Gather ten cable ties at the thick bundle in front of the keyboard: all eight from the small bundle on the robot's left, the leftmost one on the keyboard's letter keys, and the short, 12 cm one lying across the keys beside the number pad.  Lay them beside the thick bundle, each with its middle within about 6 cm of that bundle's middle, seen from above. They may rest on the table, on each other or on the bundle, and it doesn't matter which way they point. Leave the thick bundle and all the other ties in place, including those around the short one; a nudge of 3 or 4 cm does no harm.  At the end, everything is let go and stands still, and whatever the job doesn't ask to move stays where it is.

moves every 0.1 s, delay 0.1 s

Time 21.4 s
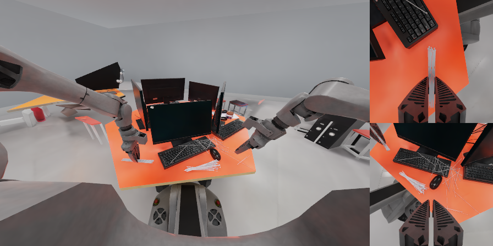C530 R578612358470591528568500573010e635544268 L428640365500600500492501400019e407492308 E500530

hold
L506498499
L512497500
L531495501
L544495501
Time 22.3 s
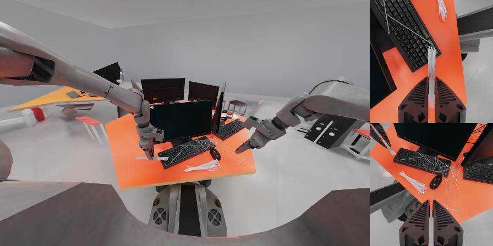C530 R578612358470591528568500573010e635544268 L455636366501600500497500400019e420491316 E500530

L561505500499492501500
L561506499499492501500
L562506499500492501500
L562506499499492501500
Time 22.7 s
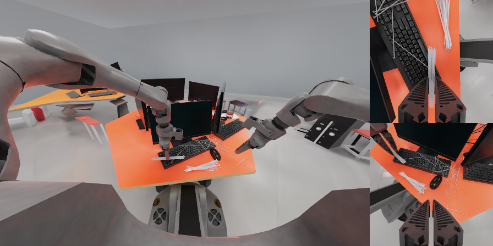C530 R578612358470591528568500573010e635544268 L481636367501600500509500400019e436495324 E500530

L563506499499492501500
L564505500500492501500
L564505499499492501500e565512501
L564505499499492501500e571510494
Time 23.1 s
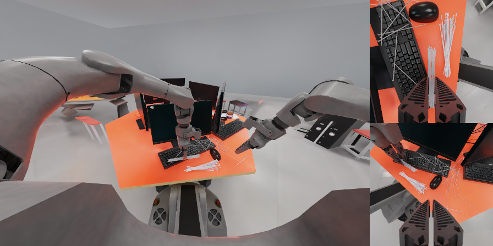C530 R578612358470591528568500573010e635544268 L506637367500600500522500402019e456502328 E500530

L556502503501494500500
L546503500501495500500
L528513499
L517521497e527513492
